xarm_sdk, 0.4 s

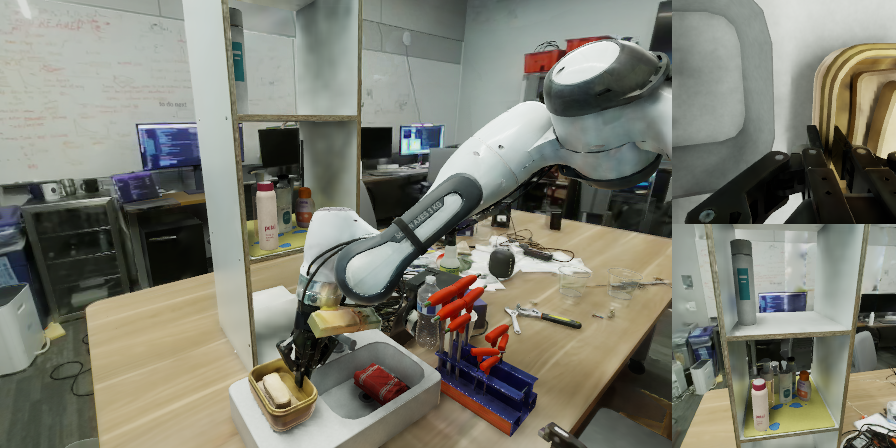R 574 166 112, -1 23 -97, 1 97 23, 8. Camera 73 432 596, 79 -55 -28, -57 -82 0
arm.set_servo_cartesian([574.2, 166.3, 111.9, 166.9, -0.5, 179.5])
arm.set_gripper_position(84)

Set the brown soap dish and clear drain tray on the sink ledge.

arm.set_servo_cartesian([572.3, 166.9, 102.1, 167.9, -0.3, 179.8])
arm.set_gripper_position(334)
